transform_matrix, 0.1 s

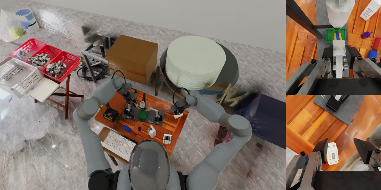R 584 -202 115, 19 32 -93, 91 29 28, 53. L 605 107 169, -10 -44 -89, -98 20 1, 24. Camera -110 4 1338, 57 3 -82, 3 -100 -2
right matrix: -0.359 0.915 0.186 0.584 0.903 0.290 0.319 -0.202 0.238 0.282 -0.929 0.115; gripper: 0.053
left matrix: -0.173 -0.980 -0.102 0.605 -0.873 0.201 -0.444 0.107 0.455 0.012 -0.890 0.169; gripper: 0.024

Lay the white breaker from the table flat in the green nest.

right matrix: -0.359 0.921 0.150 0.590 0.906 0.305 0.294 -0.216 0.225 0.242 -0.944 0.107; gripper: 0.054
left matrix: -0.174 -0.980 -0.101 0.606 -0.874 0.201 -0.443 0.107 0.455 0.011 -0.891 0.169; gripper: 0.000
